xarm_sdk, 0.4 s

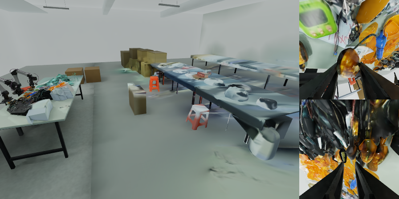R 264 -311 129, 51 -7 -86, -85 14 -51, 25. L 260 174 99, -1 -38 -93, 56 -77 31, 46. Camera 1726 -3287 1052, 27 88 -39, 95 -30 0
right.set_servo_cartesian([263.9, -310.6, 129.1, -149.1, 0.5, -98.8])
right.set_gripper_position(235)
left.set_servo_cartesian([260.2, 173.9, 99.4, 161.6, 12.3, 31.7])
left.set_gripper_position(435)

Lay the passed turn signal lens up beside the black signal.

right.set_servo_cartesian([223.9, -350.0, 94.1, -165.1, 2.6, -94.5])
right.set_gripper_position(224)
left.set_servo_cartesian([199.4, 205.9, 70.0, 177.2, 23.0, 12.6])
left.set_gripper_position(1)
